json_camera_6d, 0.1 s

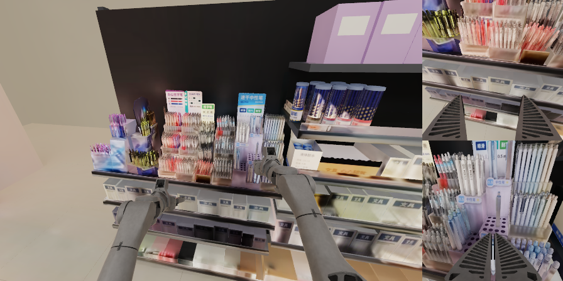R 242 110 890, -1 -5 100, 100 -1 1, 4. L -200 292 853, 1 24 97, 100 -1 -1, 119. Base. Camera 678, -1 -90 -44
{"right": {"position": [0.242, 0.110, 0.890], "rotation": [-0.007, -0.999, -0.048, 1.000, -0.007, 0.005], "gripper": 0.004}, "left": {"position": [-0.200, 0.292, 0.853], "rotation": [-0.004, -0.971, 0.238, 1.000, -0.005, -0.005], "gripper": 0.119}, "base": [0.000, 0.000, 0.000]}

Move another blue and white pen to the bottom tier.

{"right": {"position": [0.242, 0.111, 0.899], "rotation": [-0.009, -0.999, -0.048, 1.000, -0.010, 0.006], "gripper": 0.000}, "left": {"position": [-0.200, 0.292, 0.853], "rotation": [-0.004, -0.971, 0.238, 1.000, -0.005, -0.005], "gripper": 0.119}, "base": [0.000, 0.000, -0.001]}
